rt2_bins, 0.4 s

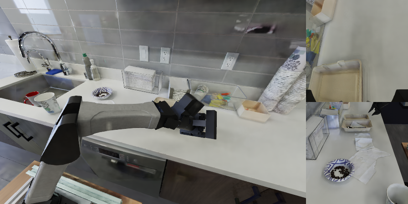R 410 -442 82, 55 -58 -60, -78 -10 -62, 40. Camera 22 -369 482, 76 22 -61, 30 -95 3

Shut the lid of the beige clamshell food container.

0 135 118 116 130 135 127 118
